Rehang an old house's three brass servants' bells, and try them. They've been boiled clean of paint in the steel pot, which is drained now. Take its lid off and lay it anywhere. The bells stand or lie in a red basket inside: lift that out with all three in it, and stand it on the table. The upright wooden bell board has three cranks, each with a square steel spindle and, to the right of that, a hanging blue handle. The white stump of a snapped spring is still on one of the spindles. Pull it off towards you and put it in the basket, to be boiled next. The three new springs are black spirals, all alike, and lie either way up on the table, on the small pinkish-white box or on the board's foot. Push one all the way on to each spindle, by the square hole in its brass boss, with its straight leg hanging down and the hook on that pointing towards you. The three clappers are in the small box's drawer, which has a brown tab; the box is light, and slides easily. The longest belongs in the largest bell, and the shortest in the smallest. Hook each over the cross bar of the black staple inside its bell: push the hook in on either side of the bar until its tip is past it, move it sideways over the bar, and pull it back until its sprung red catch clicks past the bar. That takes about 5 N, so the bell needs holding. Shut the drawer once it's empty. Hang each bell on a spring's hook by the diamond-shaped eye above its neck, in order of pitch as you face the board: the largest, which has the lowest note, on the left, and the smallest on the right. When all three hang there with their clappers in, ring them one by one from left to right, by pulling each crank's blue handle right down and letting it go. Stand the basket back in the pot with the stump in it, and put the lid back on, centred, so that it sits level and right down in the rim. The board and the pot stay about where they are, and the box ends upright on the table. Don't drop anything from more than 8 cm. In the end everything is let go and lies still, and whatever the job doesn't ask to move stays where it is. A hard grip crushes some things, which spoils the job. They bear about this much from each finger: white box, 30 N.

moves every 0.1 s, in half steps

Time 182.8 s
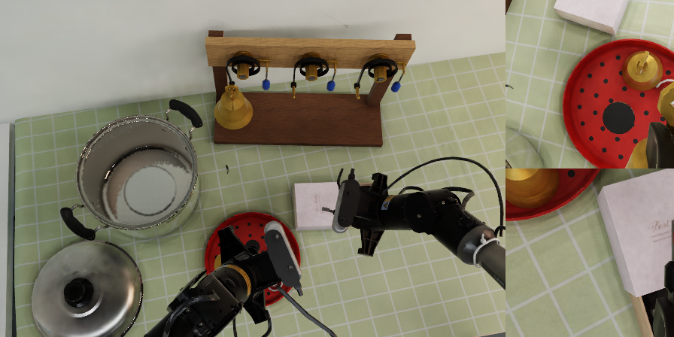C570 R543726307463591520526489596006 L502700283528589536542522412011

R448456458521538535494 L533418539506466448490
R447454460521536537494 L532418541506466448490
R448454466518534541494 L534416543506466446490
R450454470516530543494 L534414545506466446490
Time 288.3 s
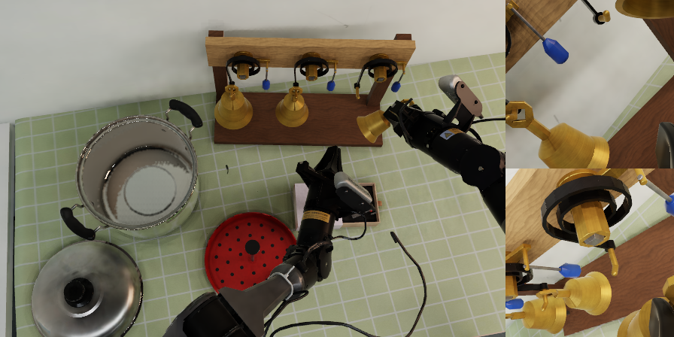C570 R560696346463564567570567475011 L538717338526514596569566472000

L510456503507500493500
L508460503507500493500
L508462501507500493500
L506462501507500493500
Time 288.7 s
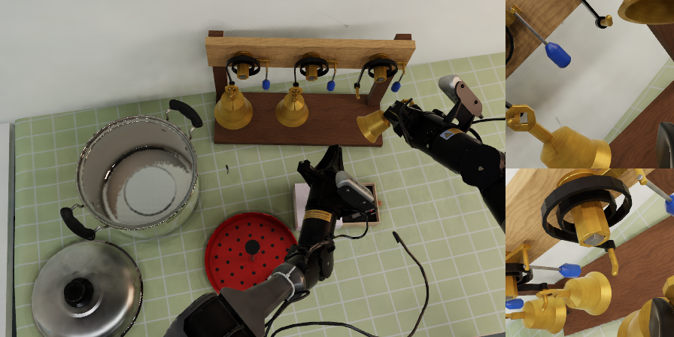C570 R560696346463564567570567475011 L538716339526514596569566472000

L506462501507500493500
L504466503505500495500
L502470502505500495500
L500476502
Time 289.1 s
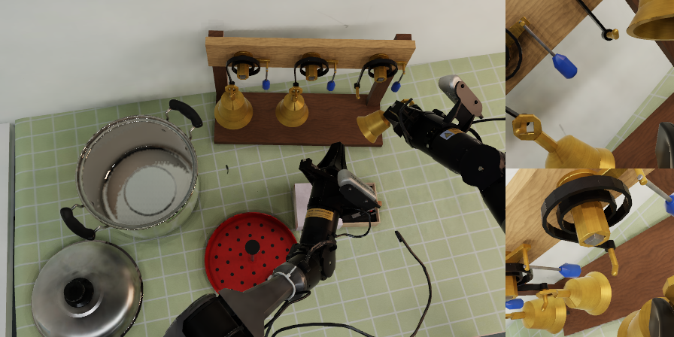C570 R560696346463564567570567475011 L539714339526512596570566473000

L500486500
L500494500
hold
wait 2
L503506496492508503500
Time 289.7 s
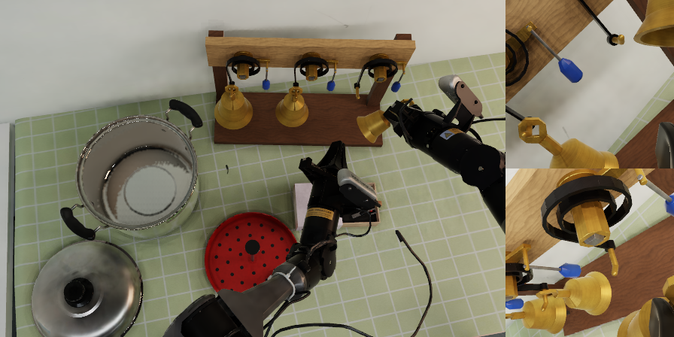C570 R560696346463564567570567475011 L539712339526511596571565473000

L503514492481516505500
L506526487471524508500
L506542485464530511500
L507548483462532513520
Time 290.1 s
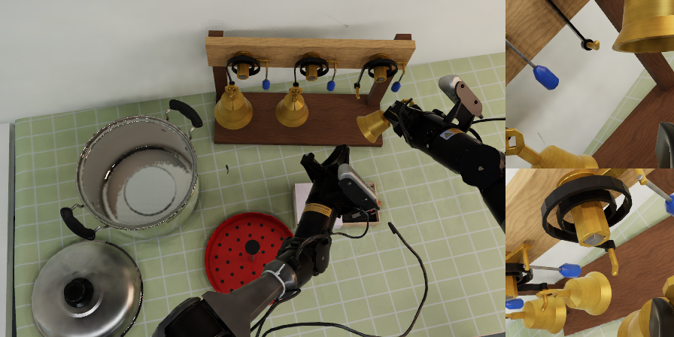C570 R560696346463564567570567475011 L541713337538524589565562456004

L509548479461532515520
L508548473459532514513
L508546471459532514500
L508542471459530514500
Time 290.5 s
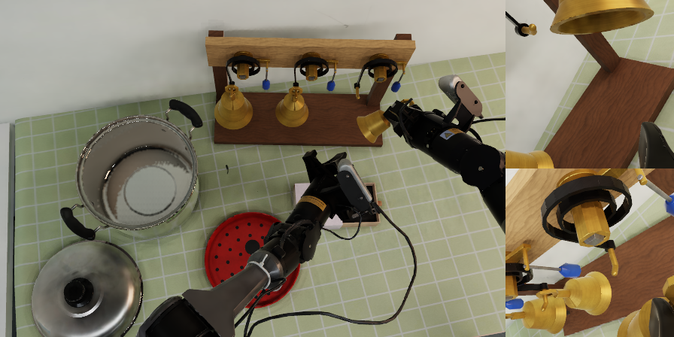C570 R560696346463564567570567475011 L543719332550544574551554433020

L510536471459530514500
L511534469459528516500
L511536467459528518500
L510536463459526520500
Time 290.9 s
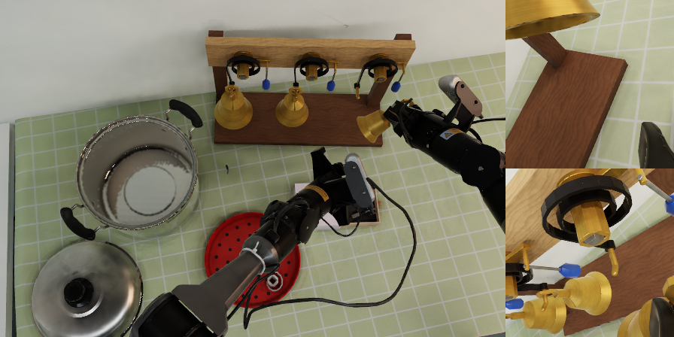C570 R560696346463564567570567475011 L546722328557561555536541416020

L510540461458524522500
L511546455456522526500
L511548451455522528500
L507548451455522528500
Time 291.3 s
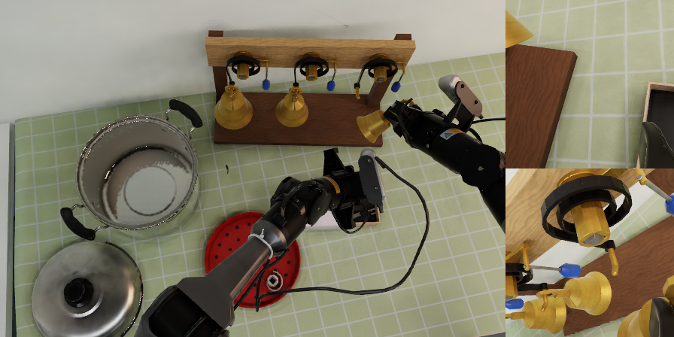C570 R560696346463564567570567475011 L549724322554577534521526406020

L506546448455520528500
L506544446455520528500
L506542446458520526500
L500536456469514520500
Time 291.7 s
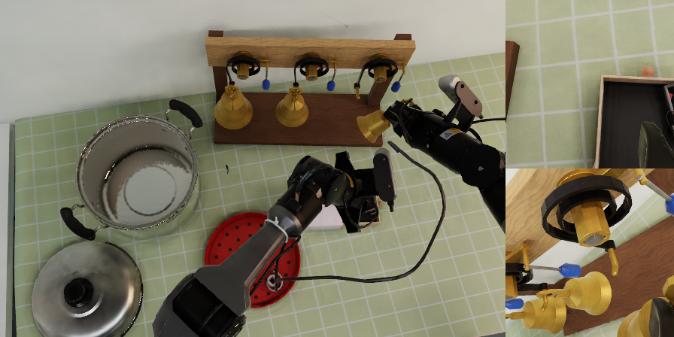C570 R560696346463564567570567475011 L551727316547588512510508401020

L497540465478510515500
L498540475484508512500
L499540480487506508500
L496538483489504506500
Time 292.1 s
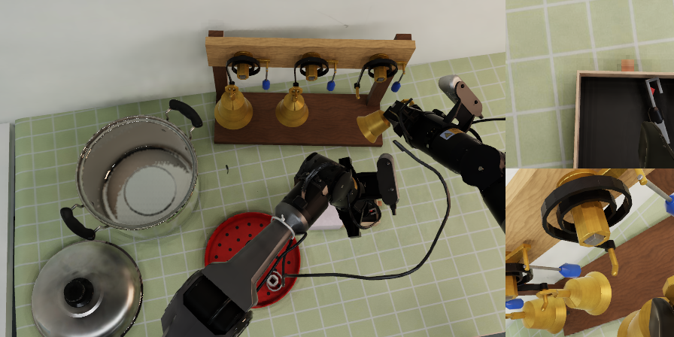C570 R560696346463564567570567475011 L552731314544590505506502400020

L494536487491504505500
L494536489493502505500
L493538491493502505500
L495538491493502503500
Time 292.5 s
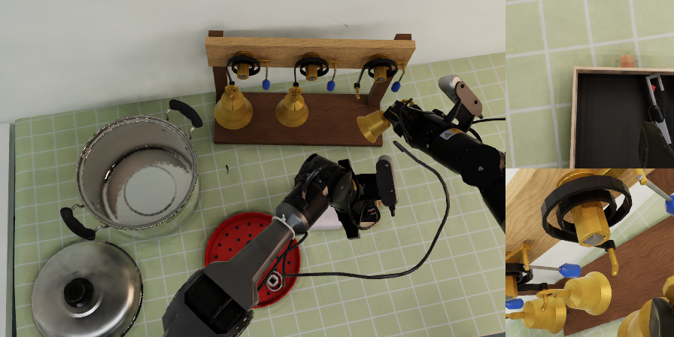C570 R560696346463564567570567475011 L551733313543590504507502400020

L495534491493502503500
L495528491493502503500
L495524491493502503500
L495524491493502503500
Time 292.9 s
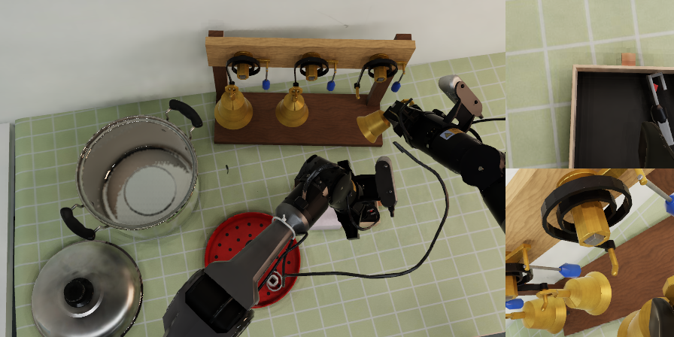C570 R560696346463564567570567475011 L551734313542590504507501400020

L495524491493502503500
L495520493495502503500
L495512495
L496506497
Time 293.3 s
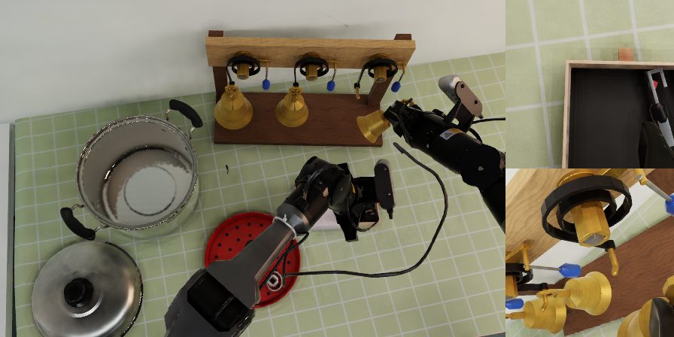C570 R560696346463564567570567475011 L551736312542591502506500400020

L496502497
hold
hold
hold
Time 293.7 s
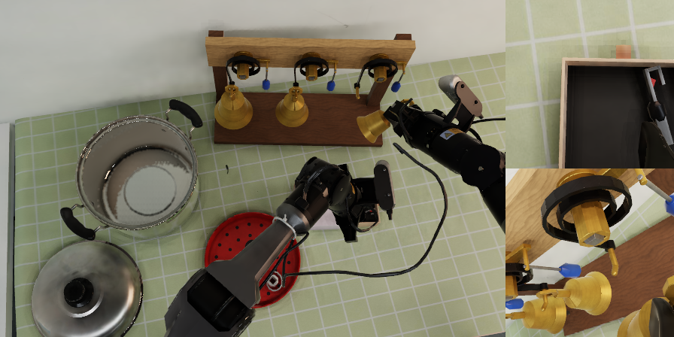C570 R560696346463564567570567475011 L551737312541591502506499400020

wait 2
L500506502
L500514502500502498500
L500518502
L501522504
L503520507
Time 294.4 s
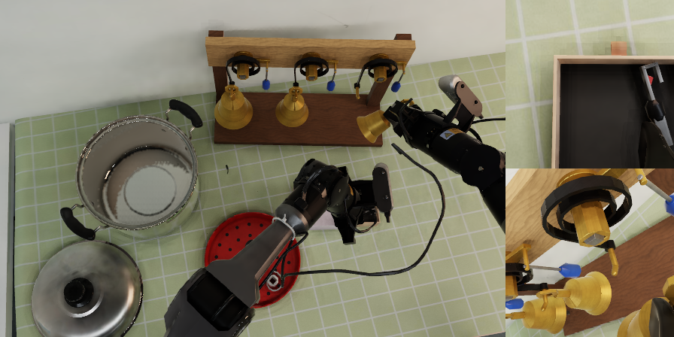C570 R560696346463564567570567475011 L551739311541591500504498400020

L501520506
L501514506
L501508506
L503506505500498500480
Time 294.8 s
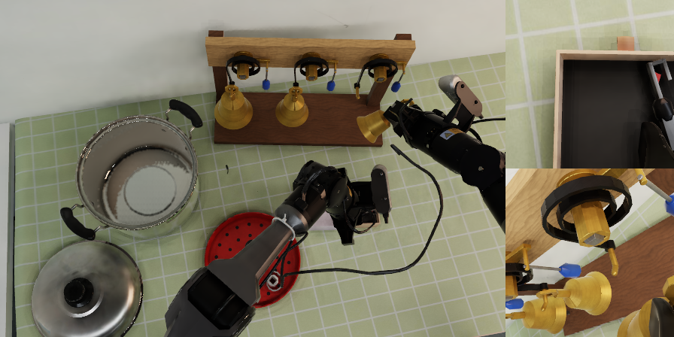C570 R560696346463564567570567475011 L550741311541591500504498400014

L503504505500498500480
L503502505502498500494
L501500504502500500495
L501500504500500500495
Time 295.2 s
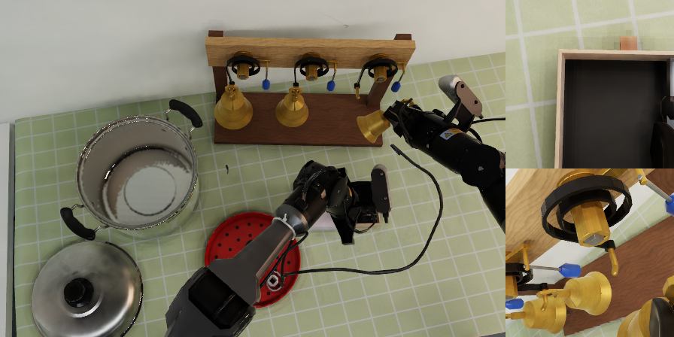C570 R560696346463564567570567475011 L551741312542591500504499400006

L499500504500498500495
L498482502
L494464499
L496450497502502500495
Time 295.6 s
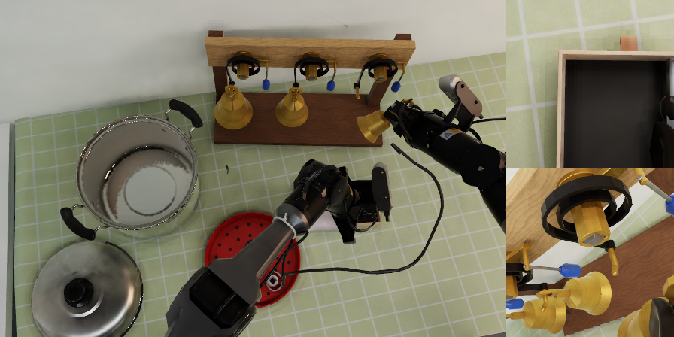C570 R560696346463564567570567475011 L551740312541591500505498400006

L499438496
L500446498
L498460498
L498474498
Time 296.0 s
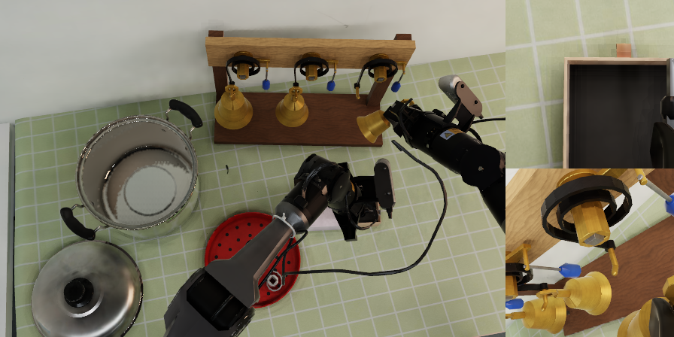C570 R560696346463564567570567475011 L551735312542591501504499400006

L498480498
L498482498
L498482498
L500484498
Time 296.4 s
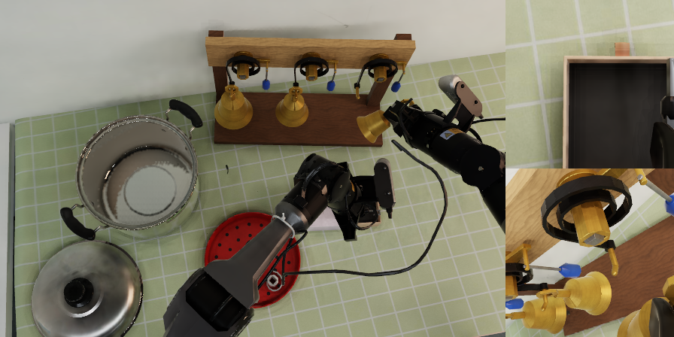C570 R560696346463564567570567475011 L550734312541591501504499400006

L500488498
L502492498
L502498498
hold
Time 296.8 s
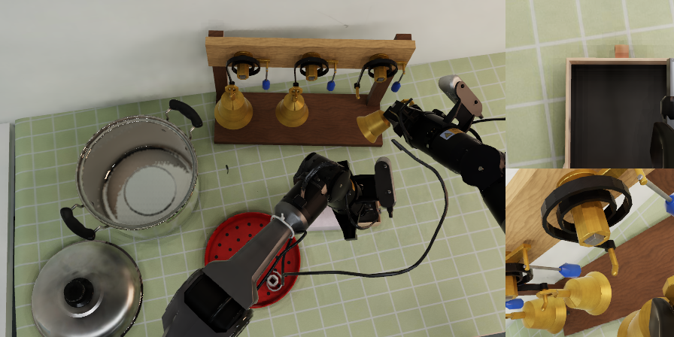C570 R560696346463564567570567475011 L550733312542591501504500400007

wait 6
L492494513509494495495
L484488524518488488495
R507480493496500501490 L477478533529482482495
R514462486491502505490 L473472543537480479495
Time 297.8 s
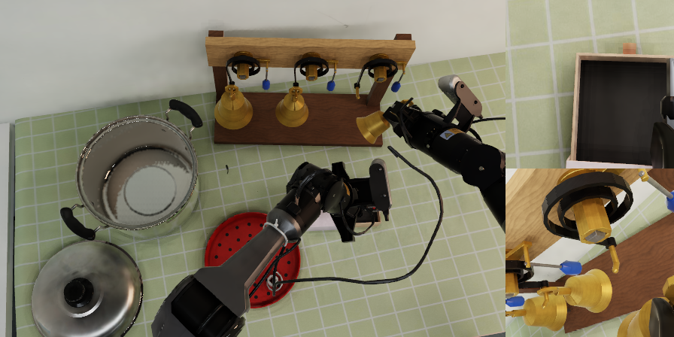C570 R560695345462565566570567475011 L549731313546588512510508401007

R505452477487502506490 L471468546542478478495
R498452473487502506490 L471466544542478476495
R497470481491502505490 L472466540542478476495
R499486490 L472466536542478476495
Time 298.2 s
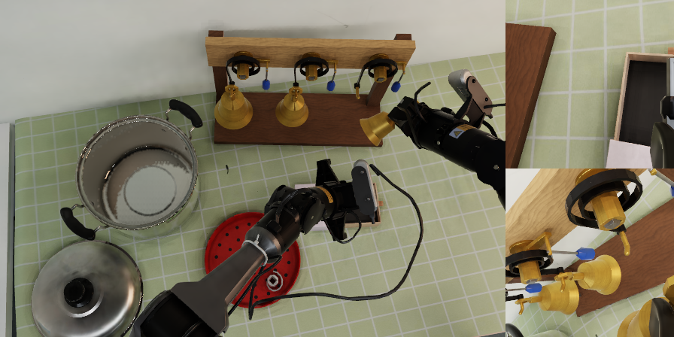C570 R559689341460567562567568470011 L545726318553577536522528407007

R500494498 L472464536542476478495
R502496500 L470462536541474480495
R502496502 L469460534541472482495
R502496502 L472458528543472484495
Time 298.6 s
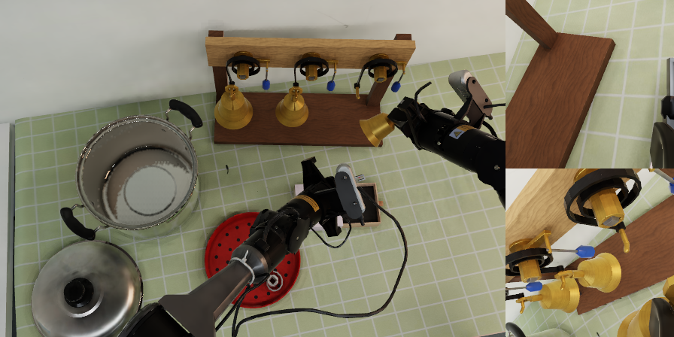C570 R559689341460568562567568469011 L541721323554561558538544419007

R502494502 L474456524542470486495
R502496502 L472456522542468486495
L470456522540466488495
L470456522538466489495
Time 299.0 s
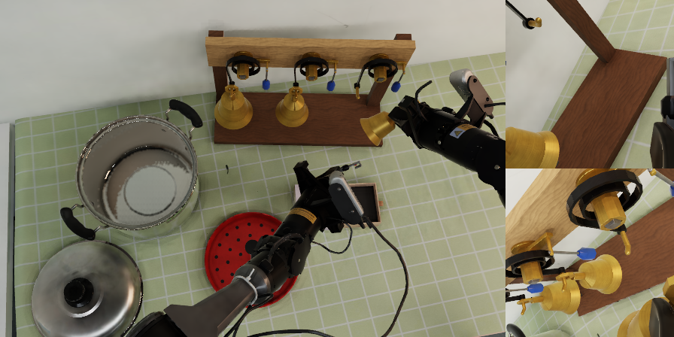C570 R560688341460567562567568469011 L538715327548541578553557437007

L474452523540466490495
L476454523538468491495
L482474515527476496495
L486484514523478497495
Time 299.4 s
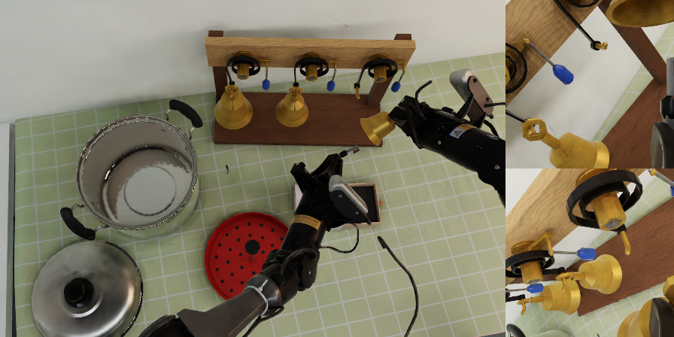C570 R560688341460567562567568469011 L536707330537523590564564457007

L490486515521480497495
L490488513516484498495
L496488512510490499495
L502490510504494501495
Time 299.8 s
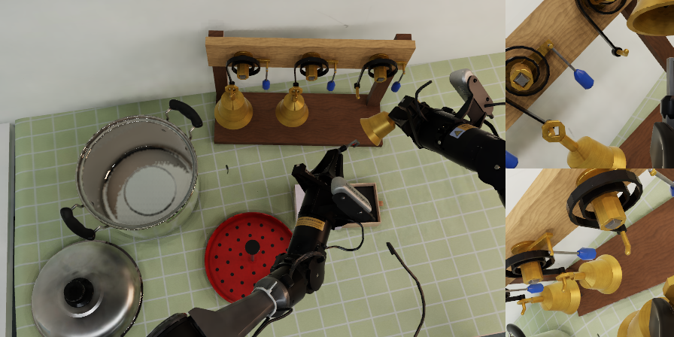C570 R560688341460567562567568469011 L536704331532515594568565466007

L506492511
L507494509
L509500507
L509502507
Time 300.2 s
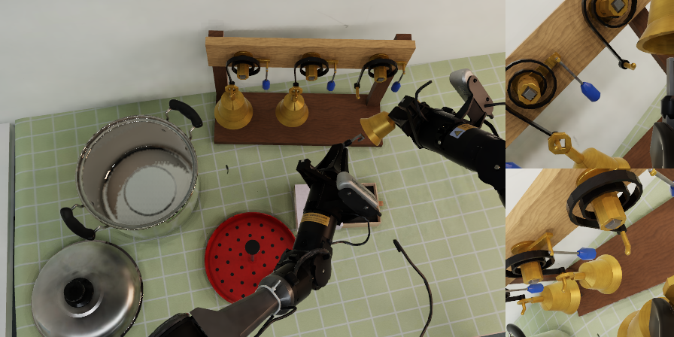C570 R560688341460567562567568469011 L538701333531514594568565468007

L505506505
L502508502
L498510502
L498510502
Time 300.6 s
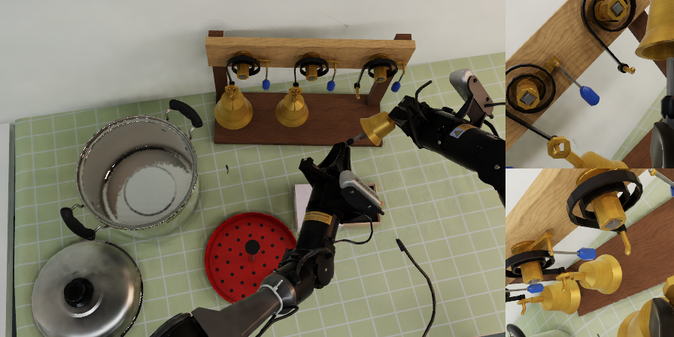C570 R560688341460567562567568469011 L539701333531515594568565467007

L498510502
L498510502
L498508502
L498506502
hold
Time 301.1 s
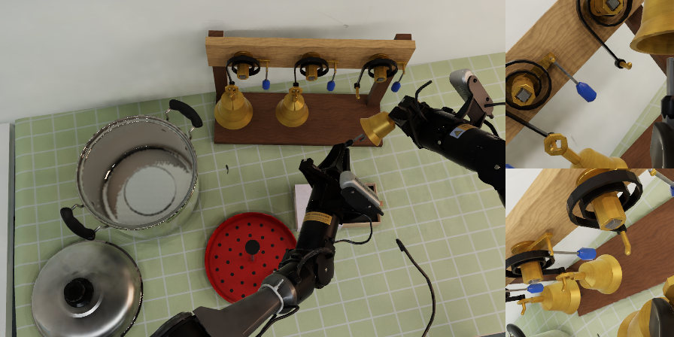C570 R560688341460567562567568469011 L539703333531516594568566467007

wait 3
L495490509504498501495
L491482517508498501495
L505474519506498501495
L519470519
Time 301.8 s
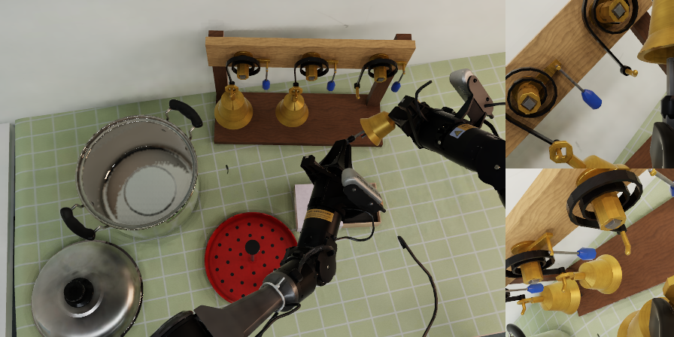C570 R560688341460567562567568469011 L539700335530513595568567469007

L526470518
L528478514
L527484508
L523484505
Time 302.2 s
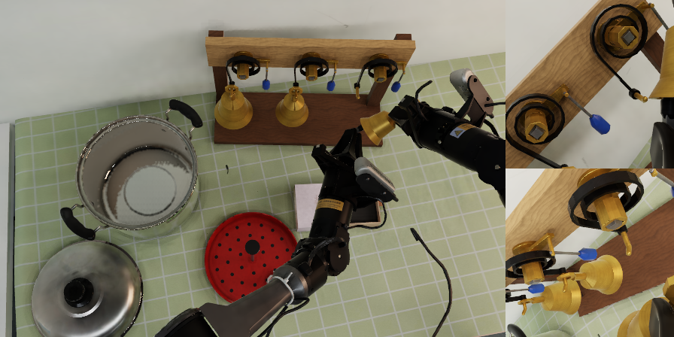C570 R560688341460567562567568470011 L543696338529512595568567471007

L516490502
L510496501
L504498499
hold
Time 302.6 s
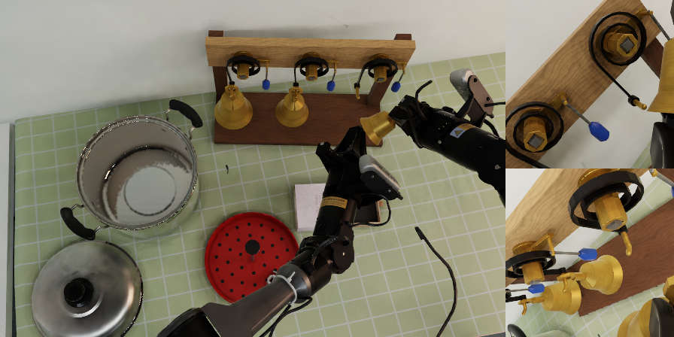C570 R560688341460567562567568470011 L544695338529513595568568470007

hold
hold
hold
hold
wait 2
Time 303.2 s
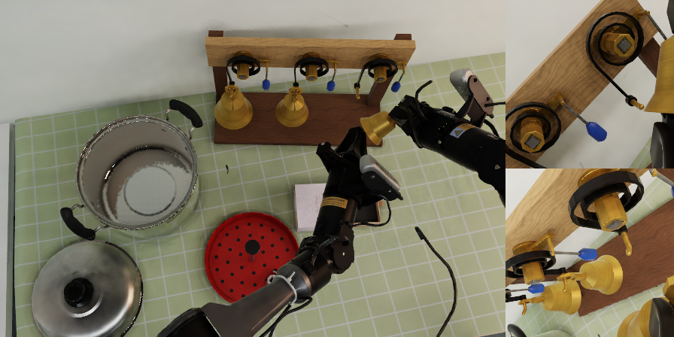C570 R560688341460567562567568470011 L545696338530513595567567470007

hold
L502496500
L502494502
L502494502
L502496500
L504502499502500498495
